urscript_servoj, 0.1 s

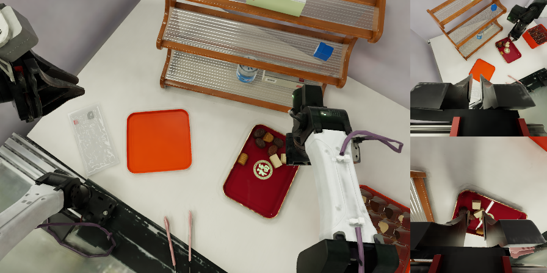R joints 28 132 114 -73 22 89, 408 -133 63, 15 -34 -93, -89 -46 2, 31. L joints 15 54 88 -71 36 24, 207 283 372, 80 -36 -48, -40 -92 1, 20. Camera 150 -1 762, 24 14 -96, 53 -85 1
servoj([0.4947, 2.3000, 1.9834, -1.2731, 0.3855, 1.5563]) # right
rq_move(164) # right
servoj([0.2652, 0.9410, 1.5351, -1.2449, 0.6324, 0.4179]) # left
rq_move(196) # left

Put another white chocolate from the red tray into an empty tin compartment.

servoj([0.4984, 2.2965, 1.9471, -1.2050, 0.3874, 1.5600]) # right
rq_move(137) # right
rq_move(197) # left
